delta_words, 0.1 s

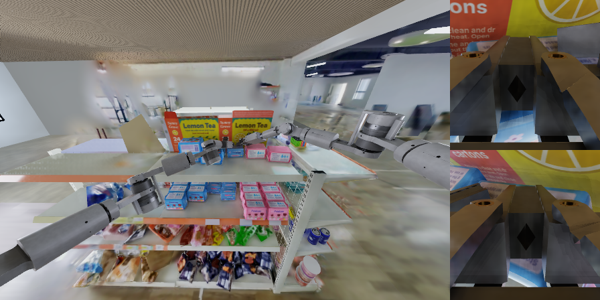R 94 360 833, -59 52 62, 80 37 46, 0. L 40 362 825, 36 40 85, 93 -17 -32, 0. Base. Camera 792, -1 44 90, 100 1 0

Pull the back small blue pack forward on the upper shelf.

R near 11 tipaway 0 L near 13 cw 1 B500500500
